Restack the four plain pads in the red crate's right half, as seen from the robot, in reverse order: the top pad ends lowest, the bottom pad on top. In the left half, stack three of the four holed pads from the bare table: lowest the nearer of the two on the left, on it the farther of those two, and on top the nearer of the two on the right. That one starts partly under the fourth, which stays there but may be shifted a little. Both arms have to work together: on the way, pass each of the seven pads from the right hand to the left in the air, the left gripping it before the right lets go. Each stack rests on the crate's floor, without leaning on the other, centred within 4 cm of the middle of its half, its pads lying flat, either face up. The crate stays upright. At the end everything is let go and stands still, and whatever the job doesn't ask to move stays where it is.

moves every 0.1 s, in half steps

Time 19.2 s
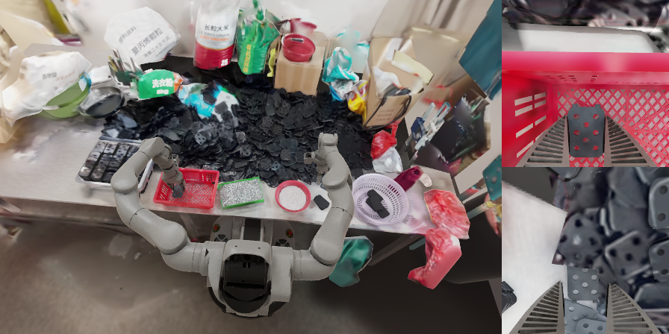C557 R601836449509600499520499598067e588729369 L402834429501600500600499491054e393702367

L499502496
L501502496
L501502496
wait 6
R502500500500500500495 L500500500500500500519
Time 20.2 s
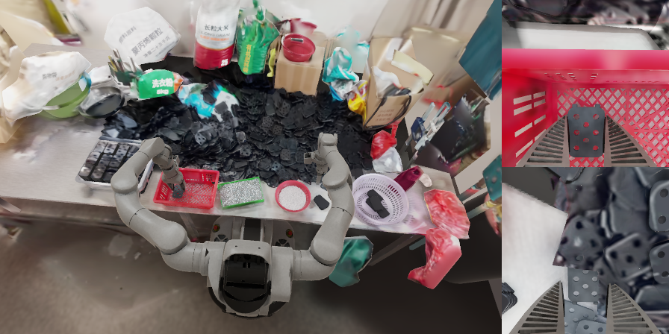C557 R601836449509600499519500598066e588729369 L402834428501600500600499491057e393702367

R502500500500500500495 L500500500500500500519
R500500500500500500494 L500500500500500500511
R498502500500500500494
R498502500500500500494
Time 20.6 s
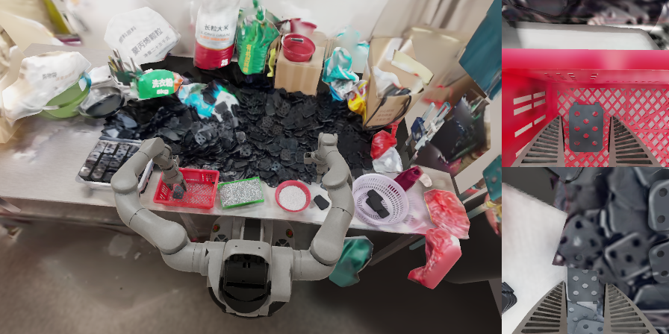C557 R601836450509600499519499598057e588728369 L402834428501600500600499491070e393702367

R500500500500500500494
R500500498500500500494
R500500498500500500494
R500500498500500500494
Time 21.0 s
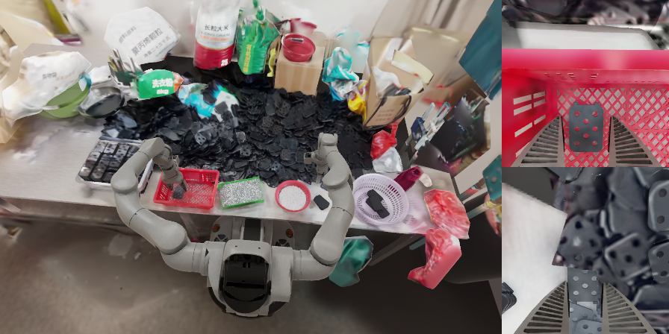C557 R601836450509600499519499598051e588728369 L402834428501600500600499491070e393702367

R500500498500500500495
R500500500500500500495
R500500500500500500507
hold
